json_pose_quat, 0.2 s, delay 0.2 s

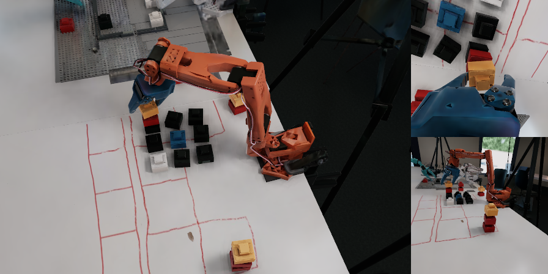R 216 -139 74, 15 -13 -98, 97 21 12, 44. Camera 214 303 658, -13 -50 -85, -97 25 0
{"arm": {"position": [0.216, -0.139, 0.074], "rotation": [0.100, 0.628, 0.772, -0.002], "gripper": 0.044}}

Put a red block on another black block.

{"arm": {"position": [0.198, -0.183, 0.102], "rotation": [0.109, 0.650, 0.752, -0.012], "gripper": 0.045}}
